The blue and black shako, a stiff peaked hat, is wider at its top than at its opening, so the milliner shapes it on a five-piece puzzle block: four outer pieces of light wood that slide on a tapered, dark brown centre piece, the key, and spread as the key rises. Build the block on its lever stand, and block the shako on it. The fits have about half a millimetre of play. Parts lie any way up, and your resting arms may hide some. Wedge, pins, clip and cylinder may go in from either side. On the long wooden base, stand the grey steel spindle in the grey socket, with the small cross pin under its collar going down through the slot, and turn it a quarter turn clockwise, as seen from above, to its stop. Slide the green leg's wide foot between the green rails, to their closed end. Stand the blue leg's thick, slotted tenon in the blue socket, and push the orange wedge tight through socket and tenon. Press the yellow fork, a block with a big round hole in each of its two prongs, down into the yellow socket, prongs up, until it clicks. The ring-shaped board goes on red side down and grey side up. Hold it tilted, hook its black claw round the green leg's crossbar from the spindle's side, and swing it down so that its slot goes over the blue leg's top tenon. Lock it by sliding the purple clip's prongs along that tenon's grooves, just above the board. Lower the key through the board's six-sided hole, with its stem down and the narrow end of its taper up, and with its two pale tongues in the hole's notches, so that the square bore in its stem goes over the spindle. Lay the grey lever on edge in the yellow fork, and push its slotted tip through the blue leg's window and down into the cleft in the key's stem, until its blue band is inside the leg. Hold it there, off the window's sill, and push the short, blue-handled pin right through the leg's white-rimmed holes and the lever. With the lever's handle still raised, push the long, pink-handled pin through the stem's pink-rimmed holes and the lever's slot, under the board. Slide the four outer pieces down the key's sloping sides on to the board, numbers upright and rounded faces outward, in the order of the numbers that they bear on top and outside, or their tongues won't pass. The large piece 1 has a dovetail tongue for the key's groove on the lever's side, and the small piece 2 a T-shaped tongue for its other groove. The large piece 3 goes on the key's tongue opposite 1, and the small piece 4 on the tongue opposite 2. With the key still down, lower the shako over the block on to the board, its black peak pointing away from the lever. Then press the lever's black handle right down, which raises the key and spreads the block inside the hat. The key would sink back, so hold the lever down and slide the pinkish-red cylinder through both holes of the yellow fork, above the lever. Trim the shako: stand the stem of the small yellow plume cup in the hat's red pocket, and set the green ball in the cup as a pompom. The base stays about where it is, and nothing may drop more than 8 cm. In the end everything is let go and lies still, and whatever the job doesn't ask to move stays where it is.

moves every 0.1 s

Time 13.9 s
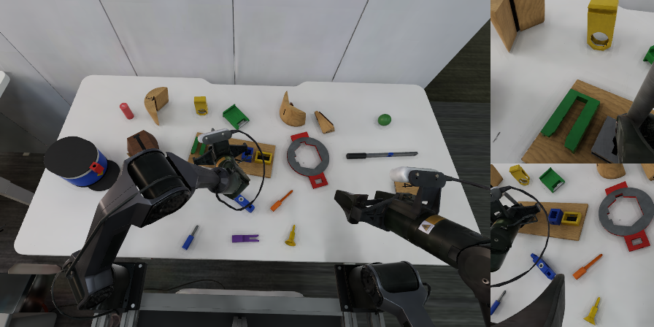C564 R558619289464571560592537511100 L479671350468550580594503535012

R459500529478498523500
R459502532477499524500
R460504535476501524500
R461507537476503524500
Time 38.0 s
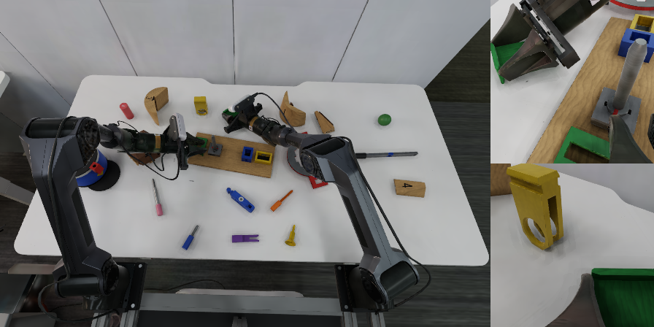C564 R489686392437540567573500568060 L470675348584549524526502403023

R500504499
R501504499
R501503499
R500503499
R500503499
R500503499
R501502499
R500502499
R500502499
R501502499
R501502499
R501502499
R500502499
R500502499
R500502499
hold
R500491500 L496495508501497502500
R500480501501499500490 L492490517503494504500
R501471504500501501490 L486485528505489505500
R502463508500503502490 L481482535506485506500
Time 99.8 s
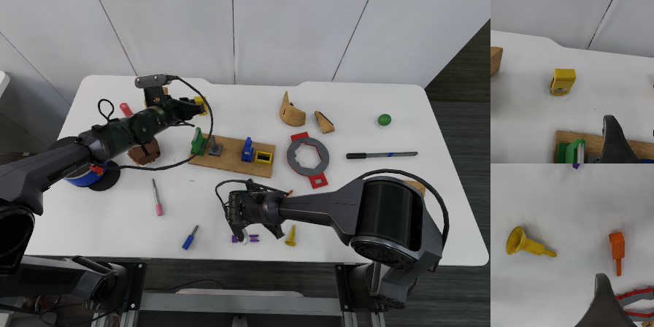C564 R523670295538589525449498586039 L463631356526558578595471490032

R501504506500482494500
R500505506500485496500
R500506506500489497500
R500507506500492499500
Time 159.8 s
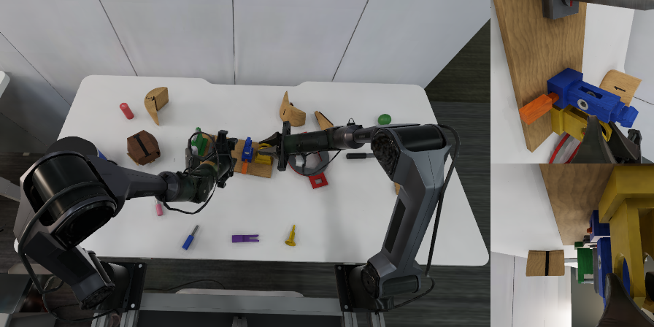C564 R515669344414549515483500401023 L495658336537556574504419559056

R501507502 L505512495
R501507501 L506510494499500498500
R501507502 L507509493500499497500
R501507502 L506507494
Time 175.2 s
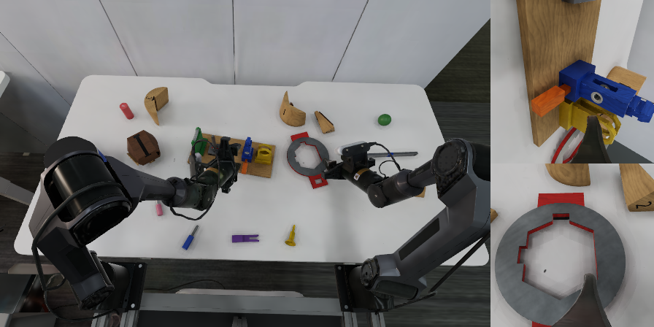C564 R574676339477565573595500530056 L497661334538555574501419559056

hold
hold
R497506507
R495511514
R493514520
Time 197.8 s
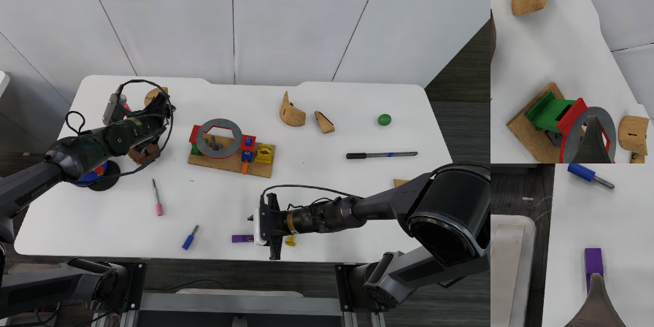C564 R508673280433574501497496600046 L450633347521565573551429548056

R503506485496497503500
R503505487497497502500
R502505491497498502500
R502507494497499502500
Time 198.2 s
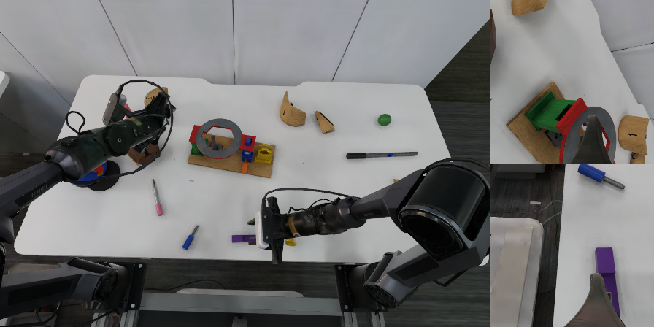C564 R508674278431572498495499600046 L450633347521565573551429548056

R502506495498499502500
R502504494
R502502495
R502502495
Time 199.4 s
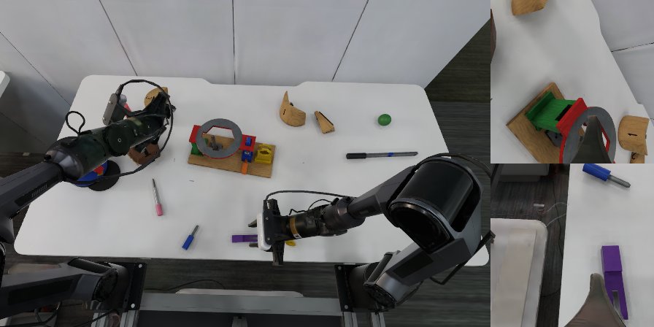C564 R508675276430571496495500600046 L450633347521565573551429548056

R488512499
R481517501
R477516503
R481510503
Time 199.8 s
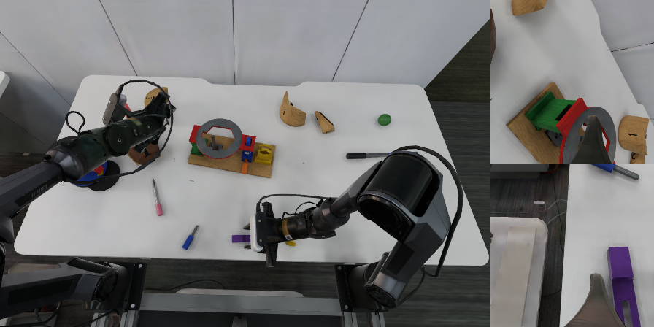C564 R505681276431572496496501600046 L450633347521565573551429548056

R483508502
R484508502
R484508501
R485506501
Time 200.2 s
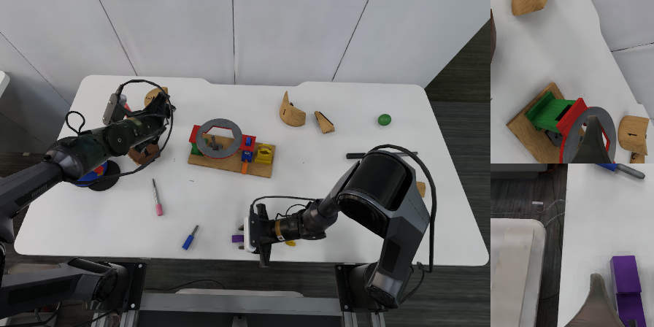C564 R501685276431572496496501600046 L450633347521565573551429548056

R487505501
R488504501
R490502501
R490502501
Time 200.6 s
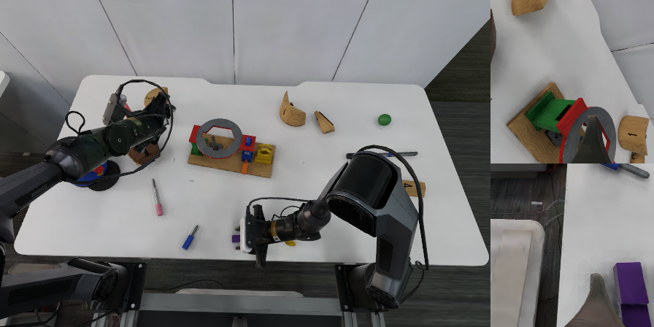C564 R499687276431572496496501600046 L450633347521565573551429548056

R489502501
R489502501
R491500501
R493498501
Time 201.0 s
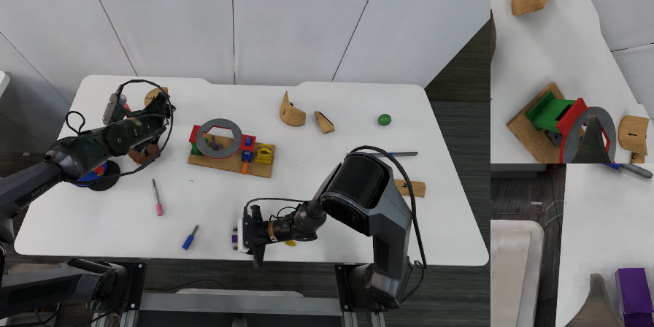C564 R498688276431572496496501600046 L450633347521565573551429548056

R494498501501499501460
R495498501501499501460
R496498500501499501468
R498499500500499501482
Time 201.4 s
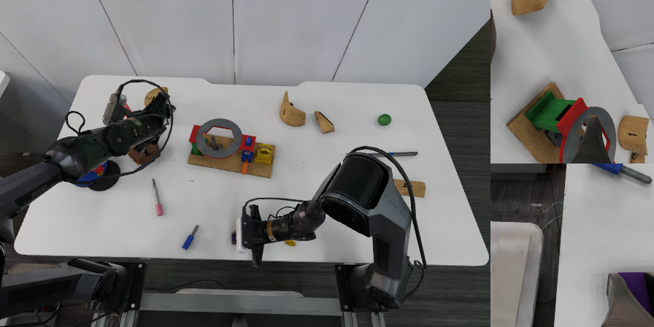C564 R496688276430572496495500600019 L450633347521565573551429548056

R499499500500500500482
R499499501500500500482
R500500500
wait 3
R501494499
R501488499
R501476500
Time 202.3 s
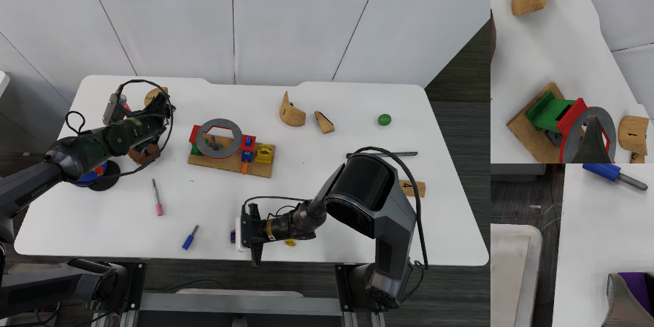C564 R496685277430571497495499600019 L450633347521565573551429548056

R502467500500501499490
R502465515501508496490
R501468530501514494490
R499475540500518493490
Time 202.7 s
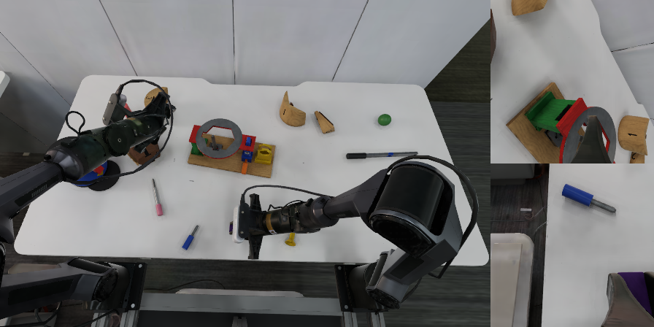C564 R495674283432573504504498600019 L450633347521565573551429548056

R497480544500519494490
R499485539500517495490
R500487539500517495490
R501486542500518496490
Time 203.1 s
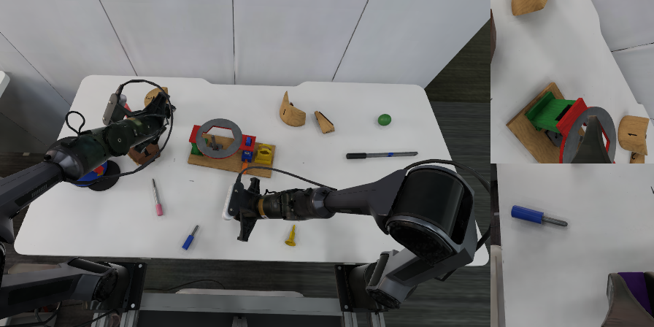C564 R493670295438577516522497598019 L450633347521565573551429548056

R501488537500516497490
R502487538500518497490
R503487541500519497490
R504489535499517498490
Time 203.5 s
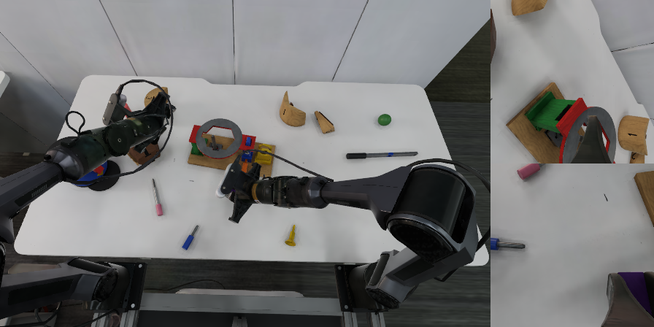C564 R492665307445579527538495592019 L450633347521565573551429548056

R505489536499519498490
R506490539498520498490
R506493533499517498490
R509493534499519498490
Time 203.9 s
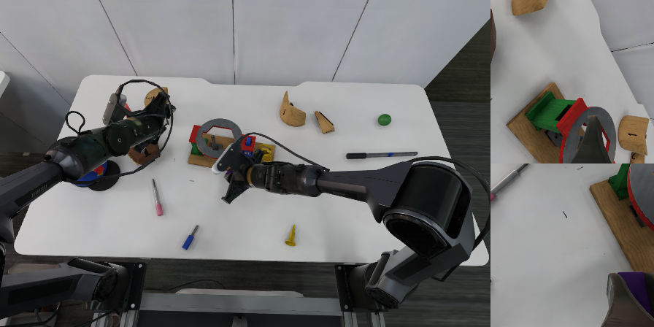C564 R492662318451579536555495583019 L450633347521565573551429548056

R510492537499520498490
R509494531500516498490
R510493533500517499490
R511493535499520499490
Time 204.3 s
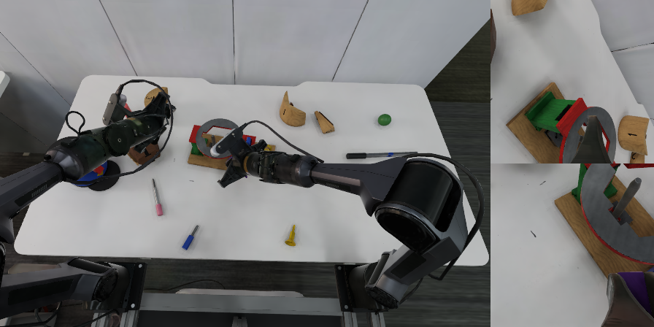C564 R493659328459580545569495572019 L450633347521565573551429548056

R513491541500523499490
R516491543500525499490
R518492543500525500490
R519493542501525500490
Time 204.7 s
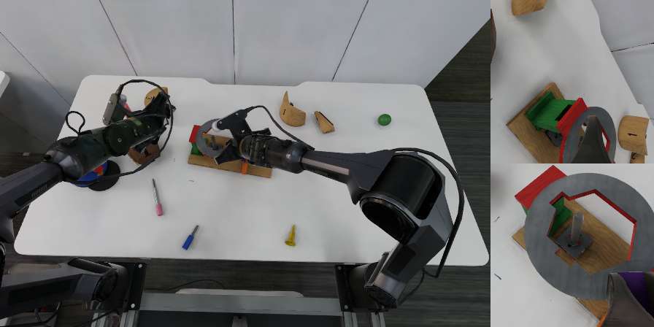C564 R495656341472579554585495552019 L450633347521565573551429548056

R520494541501525501490
R521494540502526501490
R522493538502526501490
R523492538503526502490
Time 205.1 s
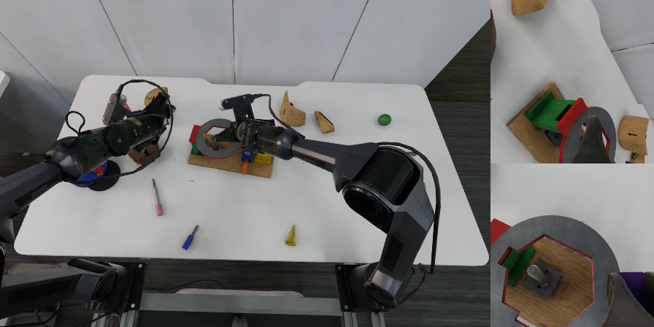C564 R499654353486578561596496527019 L450633347521565573551429548056

R524495536504526502490
R525499534504525502490
R520501523503518501490
R518506519502515500490
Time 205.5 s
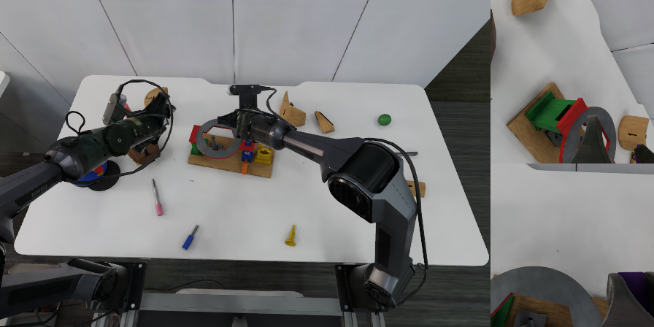C564 R504654363497575566600499505019 L450633347521565573551429548056

R516509516502513499490
R516511516502513499490
R513508512502510499490
R513506510502509499490
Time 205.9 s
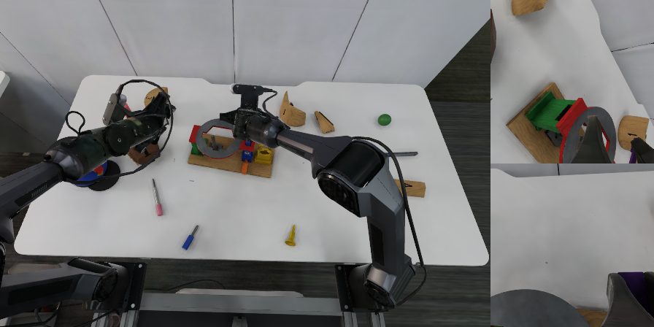C564 R506658366504574567600500494019 L450633347521565573551429548056

R512505509503508499490
R512505509503508499490
R512505509502508499490
R510505506502507499490
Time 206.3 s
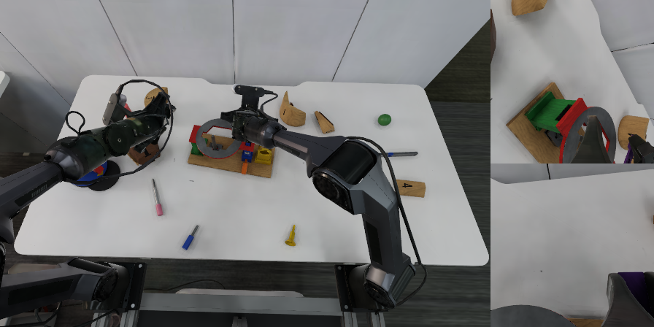C564 R507660368508573568599501488019 L450633347521565573551429548056

R508506503502506499490
R507504502502504499490
R507502502502503499490
R506500501
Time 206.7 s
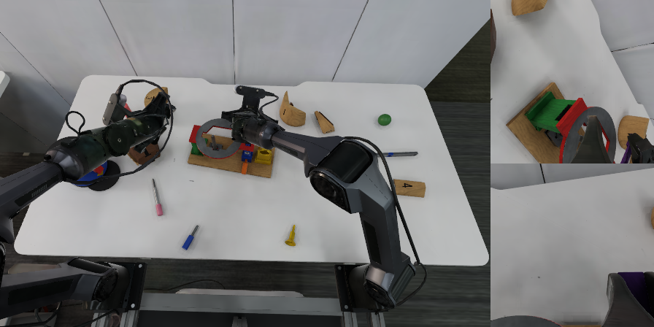C564 R507661369510572569599502484019 L450633347521565573551429548056

R506501500
R506501499
R506501499
R505501499
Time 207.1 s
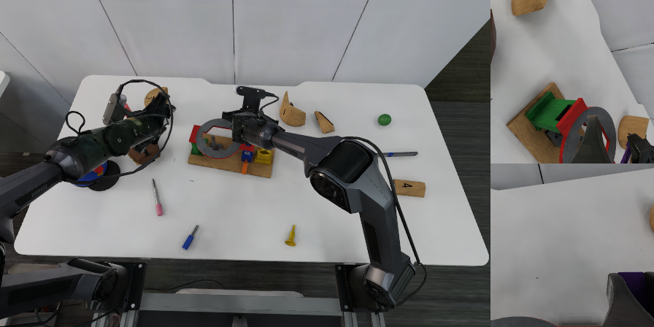C564 R508661369510571569599501484019 L450633347521565573551429548056

R504500500
R503499500
hold
hold
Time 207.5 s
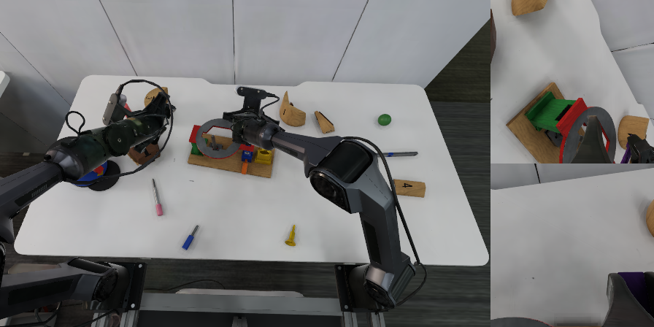C564 R509661369512571569599500483019 L450633347521565573551429548056

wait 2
L499501504497501500500
L499503508493502499500
L501496515491506497500
L503491519489510494500
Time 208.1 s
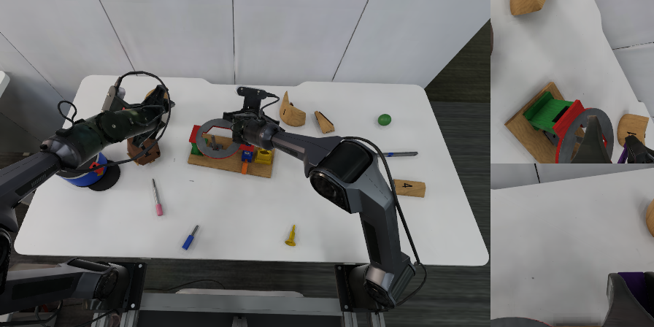C564 R509661369512571569599500483019 L450631350524568569551431551056

L511491518489514491500
L517494515490516489500
L524503509490517487500
L528508506490518486500
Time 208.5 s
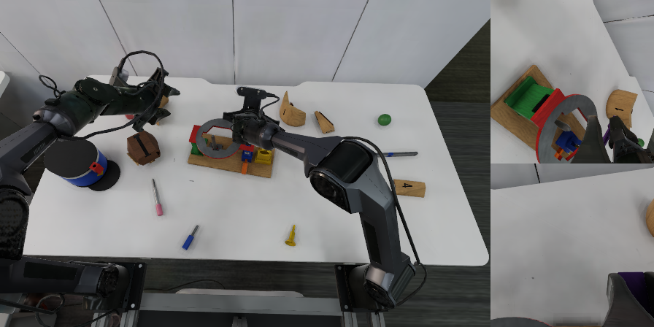C564 R509661369512571569599500483019 L454629356543570557551429550056

L531513504491517484500
L530514502492515484500
L523512501494511488500
L520509501496509489500
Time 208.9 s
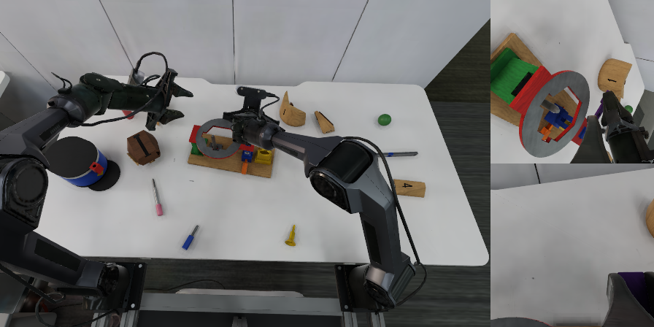C564 R509661369512571569599500483019 L462632357560567544547426548056

L517508501497508490500
L516507501497507491500
L512506500497505493500
L511504500498505493500
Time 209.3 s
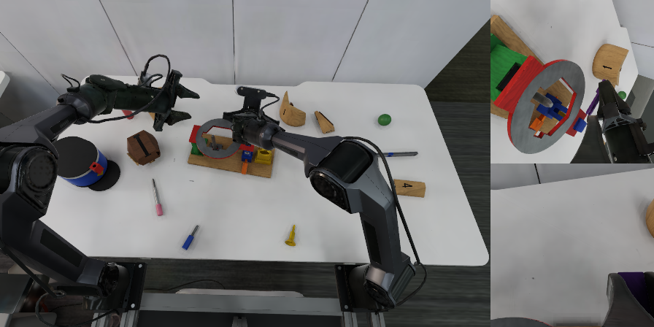C564 R509661369512571569599500483019 L466634358568562539543423547056

L510504501498505493500
L510505502498505493500
L508504501498504494500
L507501501499503494500
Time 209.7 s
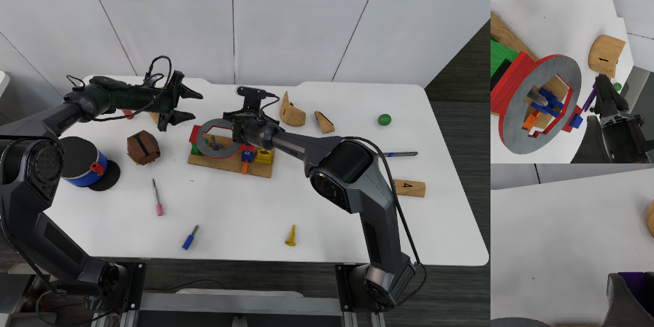C564 R509661369512571569599500483019 L469636358573559535541422547056

L507497501500503494500
L505497501500503496500
L504499501500502497500
L503501500
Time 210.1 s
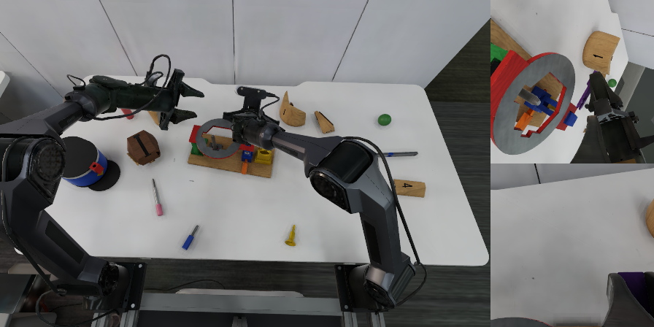C564 R509661369512571569599500483019 L470634359575556535539420545056

L502502499
L502502499
L502502499
L502502499
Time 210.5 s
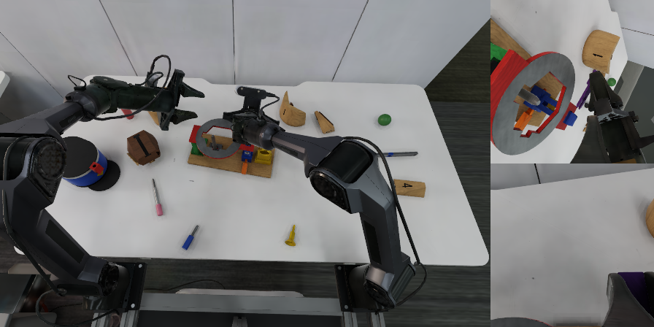C564 R509661369512571569599500483019 L470635359576556534539420546056

hold
hold
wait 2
R499502498
R499505496
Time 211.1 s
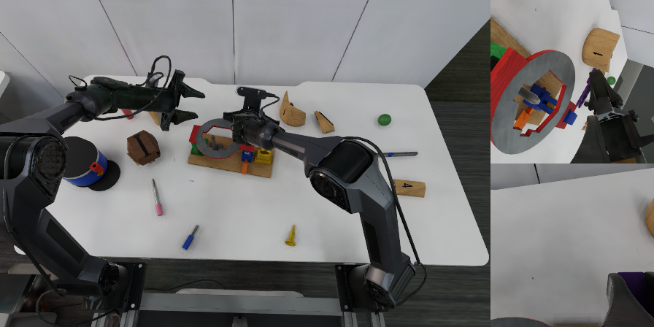C564 R509662369512571569599500483019 L470635359576555534538420546056

R499506495499499501490
R498505495
R496502495500499501490
R495501497
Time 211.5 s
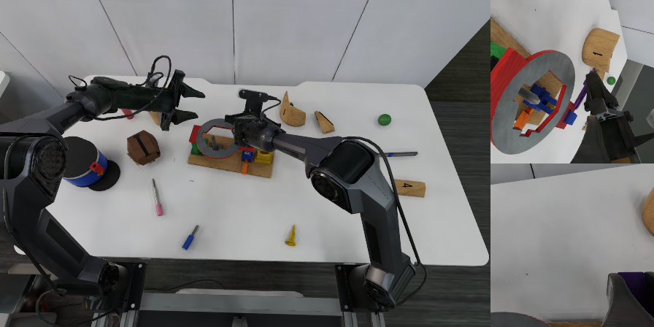C564 R510663367513572569598500482019 L470635359576555534538420546056

R494500497
R494500497
R494500497
R493500498
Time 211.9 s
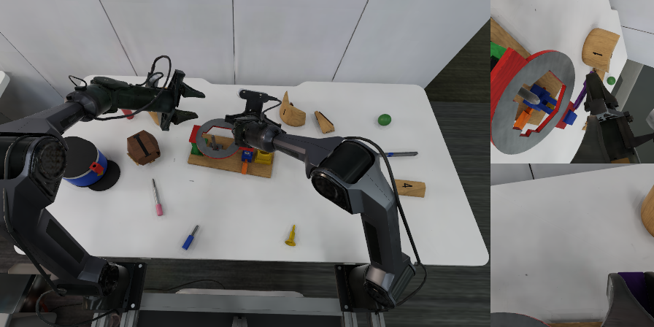C564 R510663367513572569598500482019 L470635359576555534538420546056

R493500498
R494500498
R496500499
R497500500
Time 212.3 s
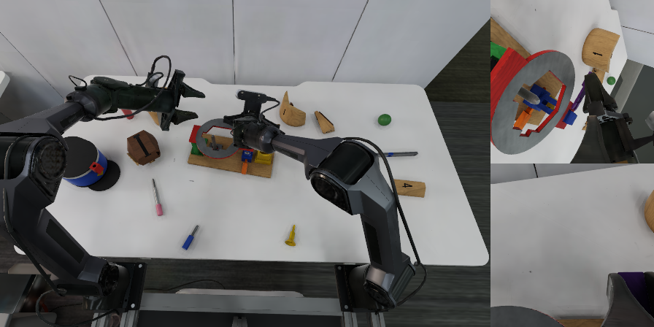C564 R509663367512572569599500483019 L470635359576555534538420546056

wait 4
R499501501
hold
R499500500
hold
R499500499
R499500498
R500501497
R500501497
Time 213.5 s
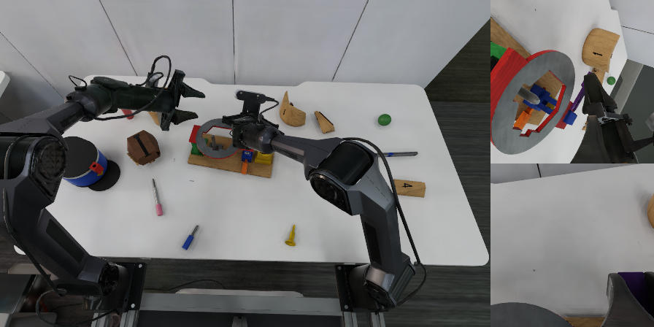C564 R508663366511571569599501484019 L470635359576555534538420546056

R501501496
R502501496
R502501495
R502500495
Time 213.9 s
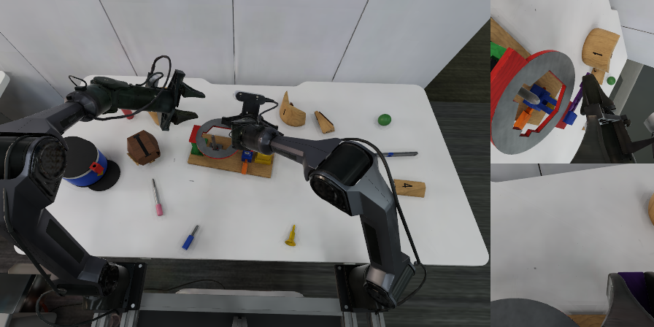C564 R508663365511572569599501484019 L470635359576555534538420546056

R502500495
R502500495
R501500494
R501500494
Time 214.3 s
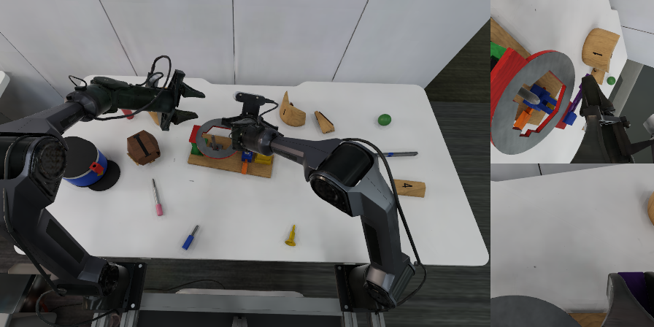C564 R508663365511571569599501484019 L470635359576555534538420546056

R501500495
R502500496
R502500496
R502500496
R502500496
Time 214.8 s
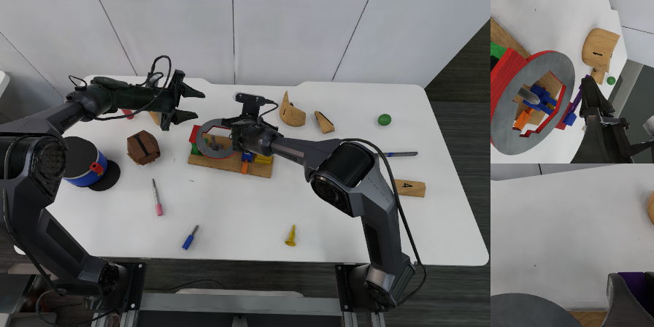C564 R508663364511571569599501484019 L470635359576555534538420546056

R502500497
R501500498
hold
hold
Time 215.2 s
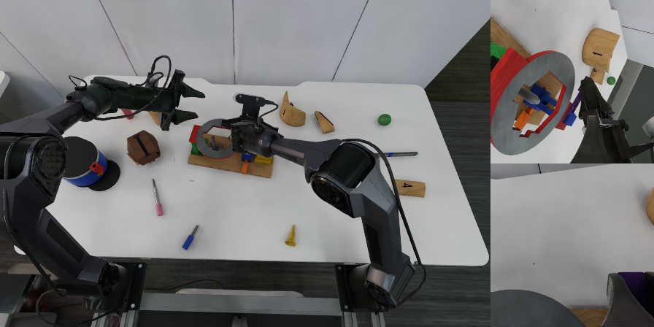C564 R508663364511571569599501484019 L470635359576555534538420546056

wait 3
R501500498
R500499496
R499499493
R499499493
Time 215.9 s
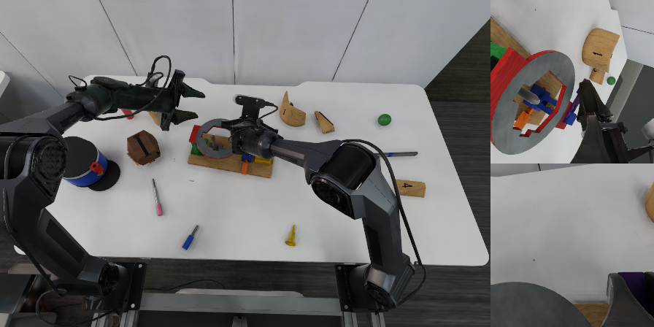C564 R508663362511572569599501483019 L470635359576555534538420546056

R499499493
R499499493
R499499493
R499500494
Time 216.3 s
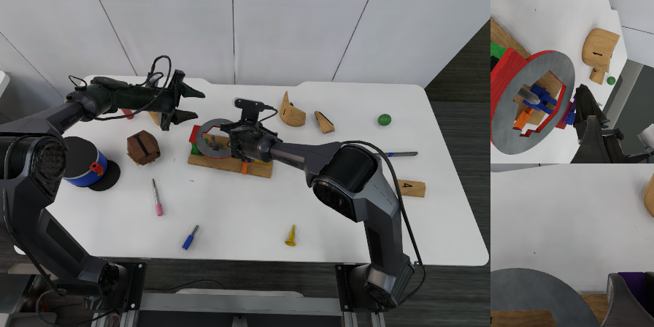C564 R507663359511572569599501483019 L470635359576555534538420546056

R500500496
hold
hold
hold
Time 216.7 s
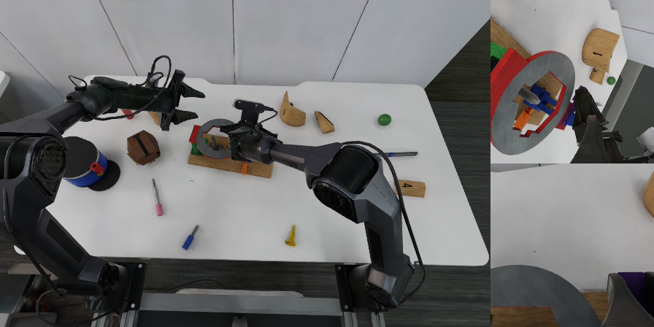C564 R507663359511572569599501483019 L470635359576555534538420546056

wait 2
R500500500499500500514
R500500500499500500514
R500500500500500500511
hold
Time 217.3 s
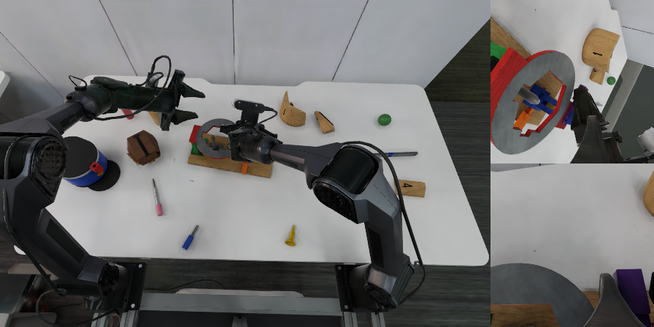C564 R507663358511572569599501483032 L470635359576555534538420546056

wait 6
R500491494 L495506496498501504500
R498483488 L491513492496502508500
R498484485 L483522486494502514500
R497489484 L477528482493501519500
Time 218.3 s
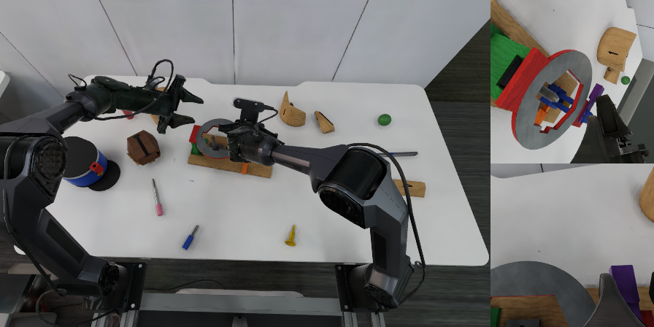C564 R506658356511571570599502483032 L467640356572563529547425547056

R499497489 L470530481493500523500
R500501494 L466529480493500525500
R501502497 L475518487496500518500
R501502498 L471515489497500518540
